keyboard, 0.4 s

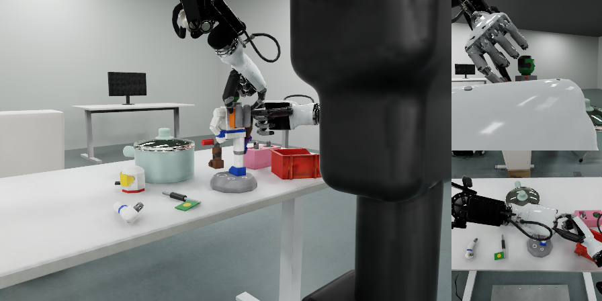R 57 65 899, -84 -34 -42, -45 0 89, 25, tips -67 133 179, -67 174 195, -65 125 142, -84 131 131, -103 137 119. L 36 56 848, -12 96 25, 87 -2 49, 43, tips 38 106 195, 41 181 210, 45 124 155, 66 127 146, 87 134 139. Camera 254, 0 18 98, 100 0 0

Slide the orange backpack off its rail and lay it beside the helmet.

R> s1 x25 L> a1 r25 s1 x43
